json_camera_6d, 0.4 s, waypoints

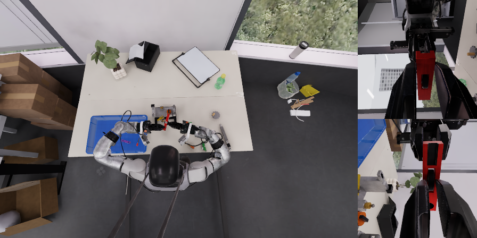R -46 26 802, -97 -24 8, -1 -29 -96, 10. L -80 43 796, 100 -3 2, -1 29 96, 18. Camera 1053, 1 -30 -95
{"right": {"position": [-0.046, 0.026, 0.802], "rotation": [-0.257, 0.924, -0.283, -0.007, -0.294, -0.956], "gripper": 0.010}, "left": {"position": [-0.080, 0.043, 0.796], "rotation": [0.030, 0.956, -0.293, -0.006, 0.293, 0.956], "gripper": 0.018}}

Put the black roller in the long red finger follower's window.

{"right": {"position": [-0.043, 0.025, 0.802], "rotation": [-0.263, 0.921, -0.287, -0.006, -0.299, -0.954], "gripper": 0.000}, "left": {"position": [-0.080, 0.043, 0.796], "rotation": [0.030, 0.956, -0.293, -0.006, 0.293, 0.956], "gripper": 0.003}}
